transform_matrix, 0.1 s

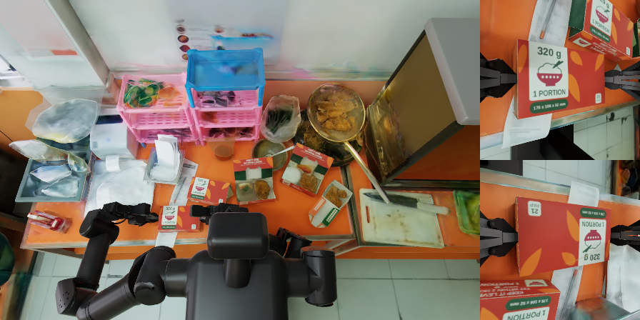R 260 158 34, 6 55 -84, 100 0 7, 0. L 257 370 35, 3 -58 -81, -100 0 -4, 0. Camera -33 -9 1300, 42 0 -91, 1 -100 0
right matrix: -0.041 0.997 0.060 0.260 0.838 0.002 0.546 0.158 0.544 0.073 -0.836 0.034; gripper: 0.000
left matrix: -0.019 -0.999 0.032 0.257 -0.811 -0.003 -0.585 0.370 0.584 -0.037 -0.811 0.035; gripper: 0.000

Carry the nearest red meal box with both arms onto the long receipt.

right matrix: -0.049 0.997 0.057 0.257 0.834 0.009 0.552 0.161 0.550 0.075 -0.832 0.033
left matrix: -0.026 -0.999 0.028 0.257 -0.806 0.004 -0.592 0.367 0.591 -0.038 -0.806 0.033
